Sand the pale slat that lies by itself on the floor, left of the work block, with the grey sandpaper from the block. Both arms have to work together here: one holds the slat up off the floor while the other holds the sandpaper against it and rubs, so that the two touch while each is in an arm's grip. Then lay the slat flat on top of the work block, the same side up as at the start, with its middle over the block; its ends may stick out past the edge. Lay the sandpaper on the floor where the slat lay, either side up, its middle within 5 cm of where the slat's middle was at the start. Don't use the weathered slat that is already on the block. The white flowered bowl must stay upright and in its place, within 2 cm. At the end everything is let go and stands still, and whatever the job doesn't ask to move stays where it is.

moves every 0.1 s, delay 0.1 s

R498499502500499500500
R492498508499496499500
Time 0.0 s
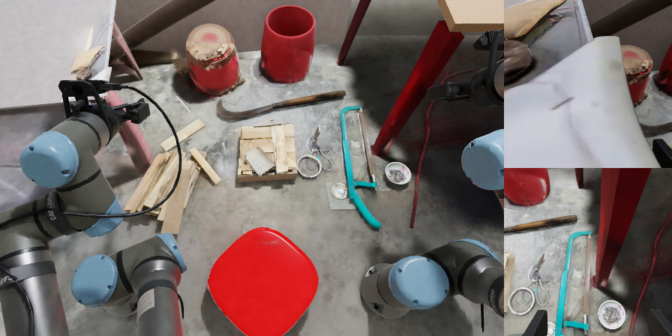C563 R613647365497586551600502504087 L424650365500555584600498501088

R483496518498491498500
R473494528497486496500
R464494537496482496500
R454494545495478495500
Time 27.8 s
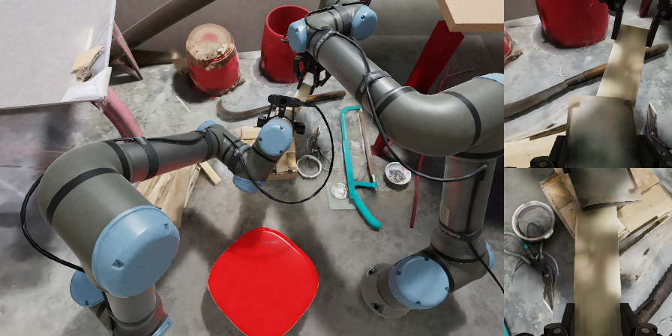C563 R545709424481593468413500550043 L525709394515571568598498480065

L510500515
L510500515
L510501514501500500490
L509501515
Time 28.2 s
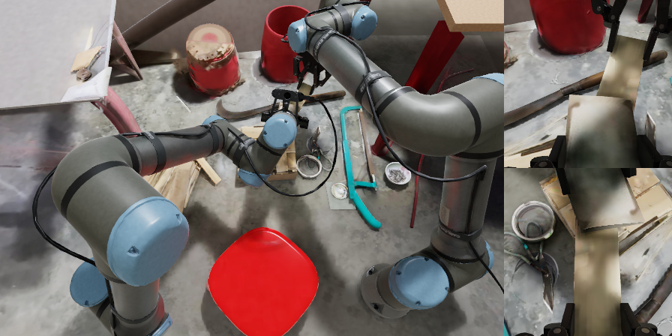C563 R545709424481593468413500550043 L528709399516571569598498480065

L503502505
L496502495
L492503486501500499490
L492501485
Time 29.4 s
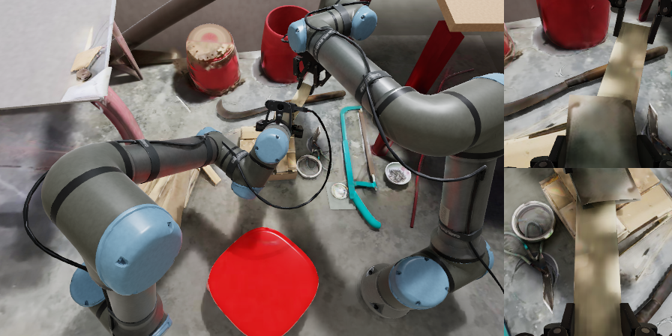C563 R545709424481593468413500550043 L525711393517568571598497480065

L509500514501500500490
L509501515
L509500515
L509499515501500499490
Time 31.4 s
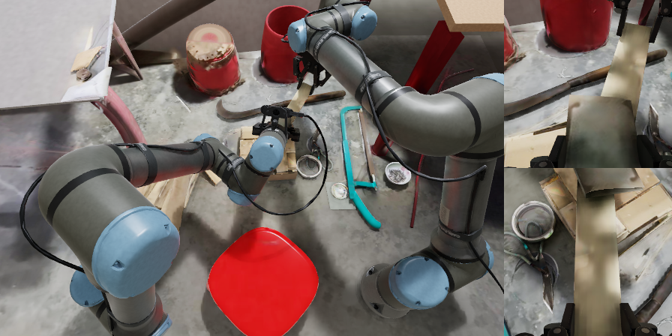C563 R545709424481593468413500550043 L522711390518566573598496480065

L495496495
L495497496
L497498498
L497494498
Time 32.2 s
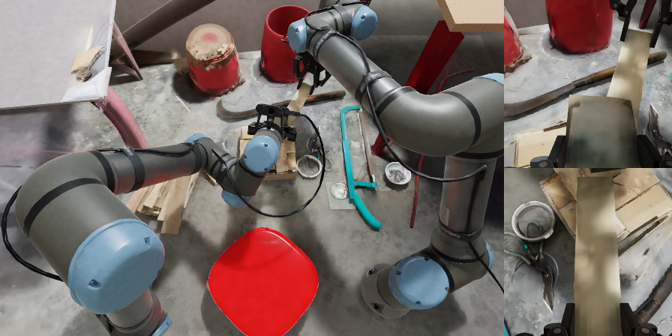C563 R545709424481593468413500550043 L519705387518566573598496480065

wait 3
L497502502499499500490
L490507508498495500490
L478515517496488499490
L465523525494481499490
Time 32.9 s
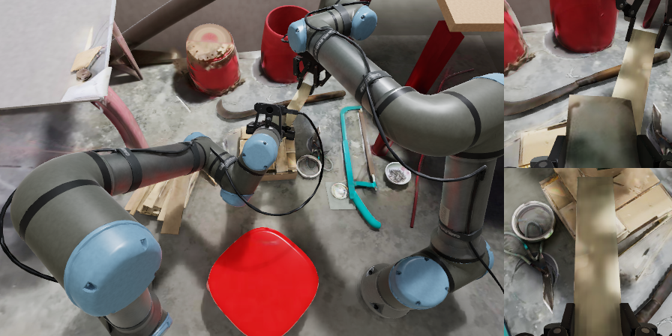C563 R545709424481593468413500550043 L516706388515567573599495483065

L453531531492476498490
L444535534491471498490
L435538535492467498490
L428539533493464499490
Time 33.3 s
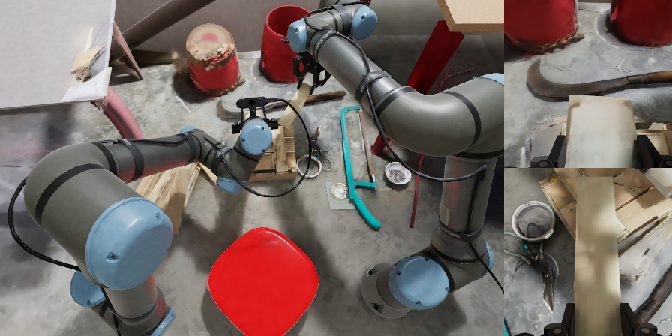C563 R545709424481593468413500550043 L499717398495573568599493515065

L422539529494463500490
L420537525495462501490
L419535520496463502490
L421532515498464502490
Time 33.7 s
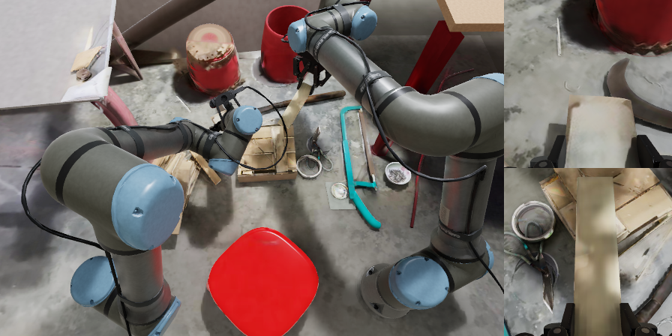C563 R545709424481593468413500550043 L470731407467578553581495558065

L425528510499467503490
L432523507500469504490
L440519504500474505490
L451515501501478504490
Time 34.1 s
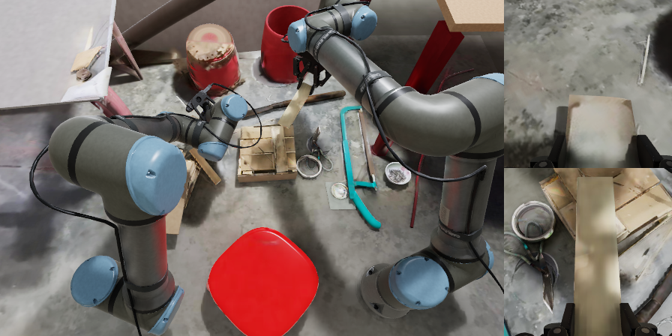C563 R545709424481593468413500550043 L444740409445577533551499586065

L463511500501484503490
L478507500501490502490
L490503501500496501490
L498501500
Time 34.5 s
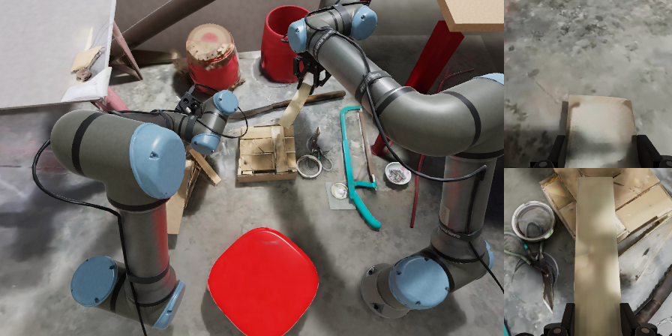C563 R545709424481593468413500550043 L432744409437574523534500594065

hold
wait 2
L500506501
L500512501
L500517501
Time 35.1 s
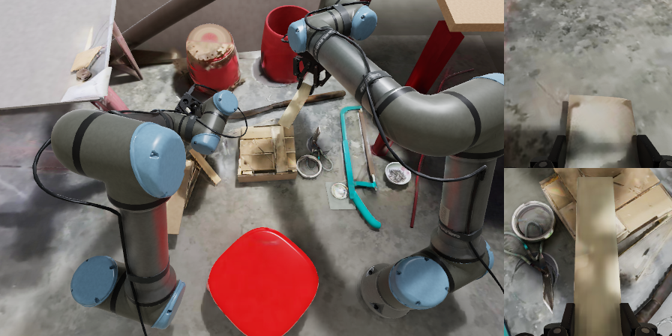C563 R545709424481593468413500550043 L431745409437574522534500594065

L499516500
L499514500
L499511500
L500509500
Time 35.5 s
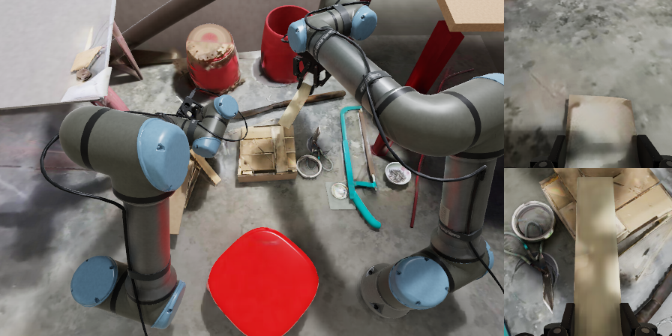C563 R545709424481593468413500550043 L431750409437574523534500594065

L500507500
L500506500
L500505500
L500504500
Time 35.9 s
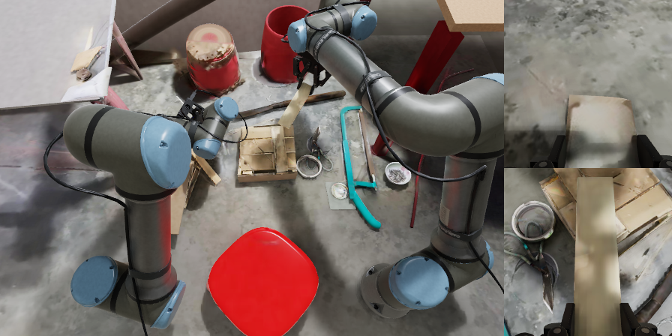C563 R545709424481593468413500550043 L431752409437574522534500594065

L500503499
L500502499
L500502499500500500520
L500501500500500500520
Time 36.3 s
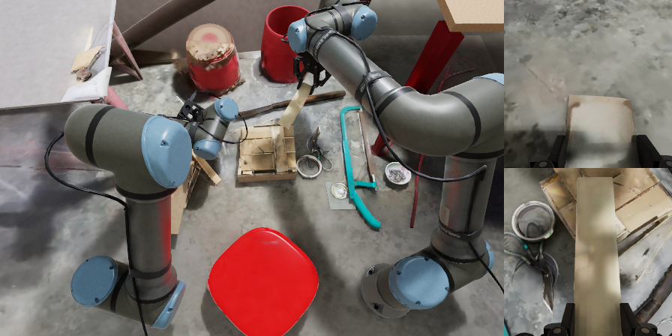C563 R545709424481593468413500550043 L431753409437574522534500594065

L500501500500500500520
L500501500500500500514
hold
hold
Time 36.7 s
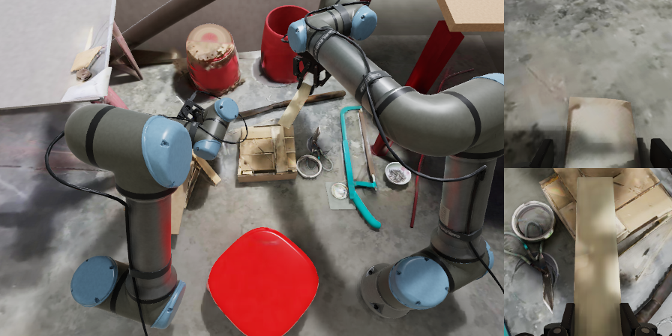C563 R545709424481593468413500550043 L431753409437574523534500594085

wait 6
L502494499
L505489498
L507484497
L508483498
L508483498
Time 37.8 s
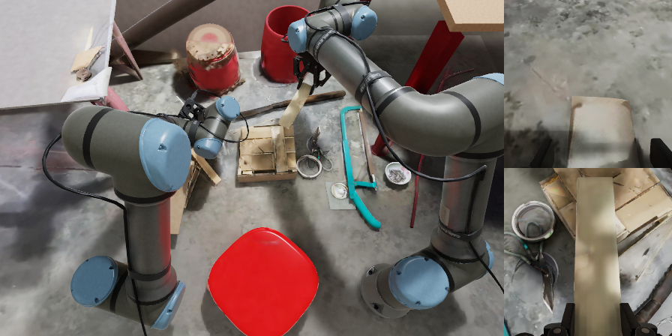C563 R545709424481593468413500550043 L433750408437574522534500594085

L508483498
L506485499
L504490500
L502495501
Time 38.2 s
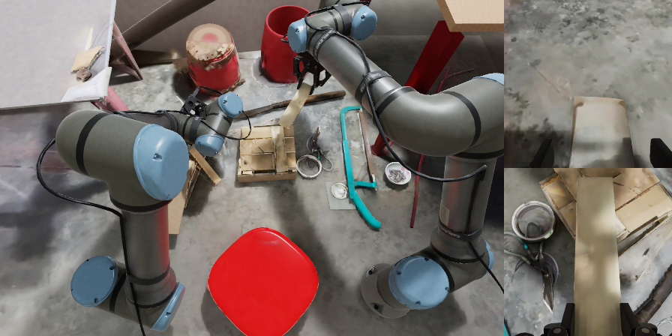C563 R545709424481593468413500550043 L435745407437575522534500594085

L501498501
L500498501
L500498501
L500498501
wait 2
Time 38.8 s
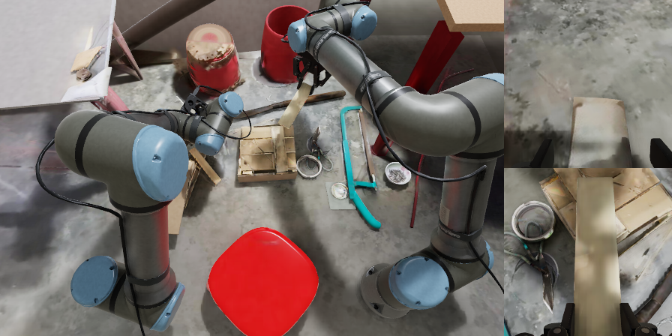C563 R545709424481593468413500550043 L435744408437574522534500594085

L501494494500502500500
L505479479500508500500
L508461459500515499500
L509451442499521499500
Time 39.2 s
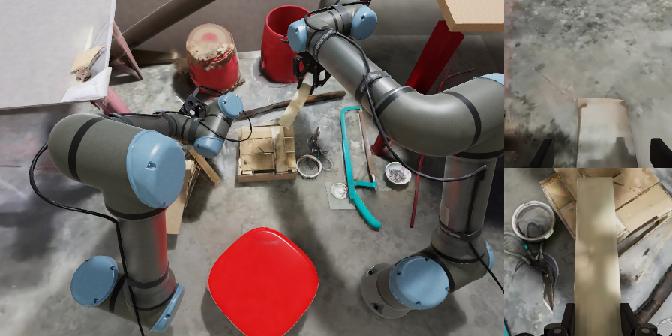C563 R545709424481593468413500550043 L436740403439574526539500592085

L506453436500522500500
L504464441500520501500
L501478459501514501500
L500491480500507500500
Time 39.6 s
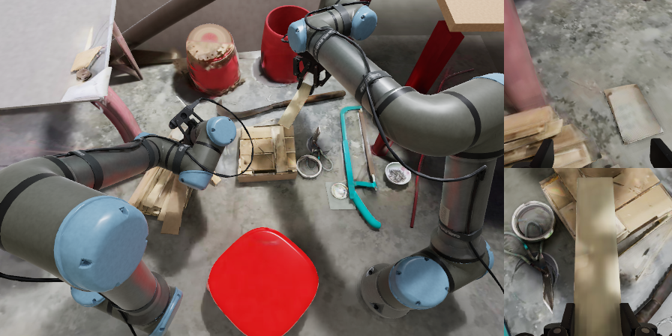C563 R545709424481593468413500550043 L439724383447574541561500579085

L500499494
hold
hold
hold
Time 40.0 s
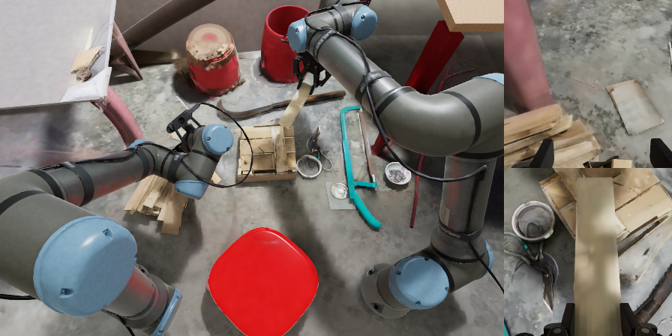C563 R545709424481593468413500550043 L439723380449574543564500577085

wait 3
R471512492497490500490
R409539467493468502490
R357563438488448503490
R395547449491461503490
R431532460493474502490
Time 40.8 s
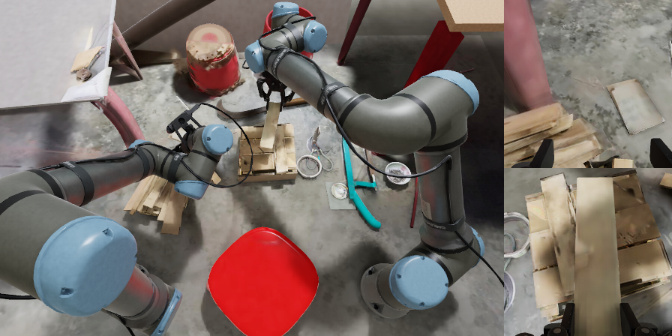C563 R514723410495589454401501512043 L439723379449574543564500577085

R476512484498491501490
R480509487498492500490
hold
hold
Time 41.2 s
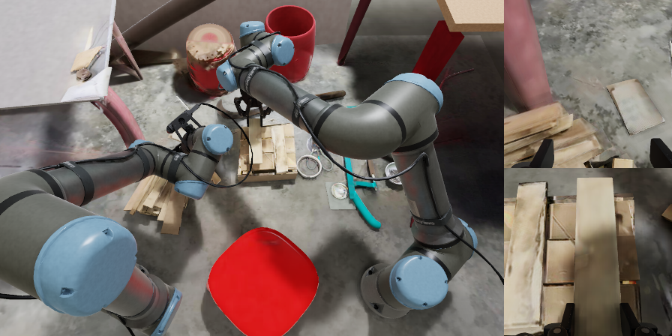C563 R502729402502587451400500496043 L439723379449574543564500577085

hold
hold
R501507500
R501513500
R502516499
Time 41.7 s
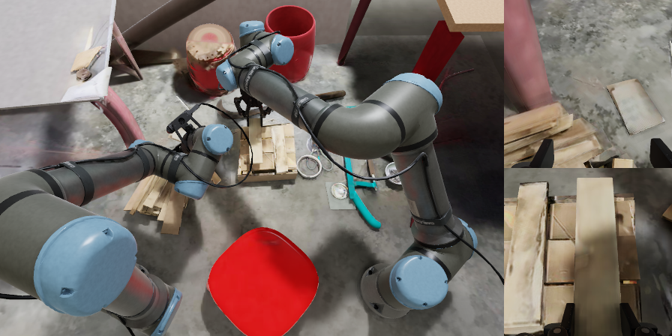C563 R503730403502587451400500496043 L439723379449574543564500577085

R502513500
R502511500
R502510500
R502509499
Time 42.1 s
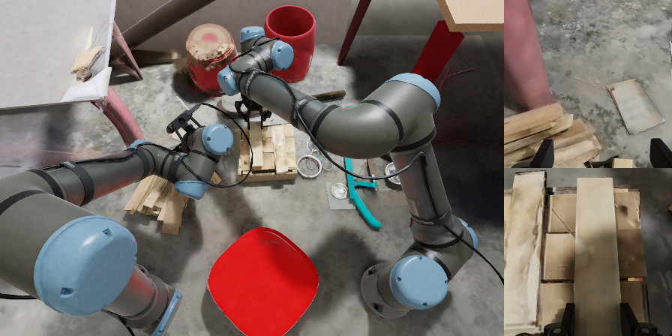C563 R503734402502587451400500496043 L439723379449574543564500577085

R501507499
R501505500
R501504500
R501503500
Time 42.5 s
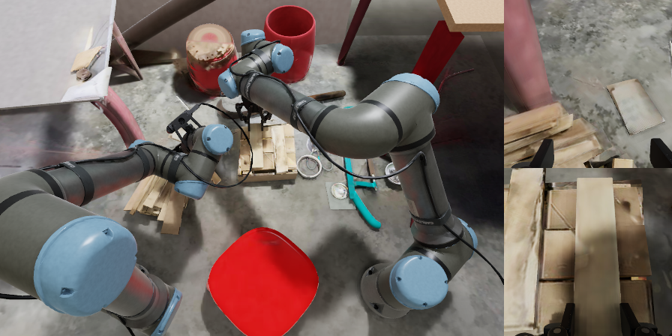C563 R503737402502587451400500496043 L439723379449574543564500577085

R501502500
R501502500
R501501500500500500523
R500501500500500500523
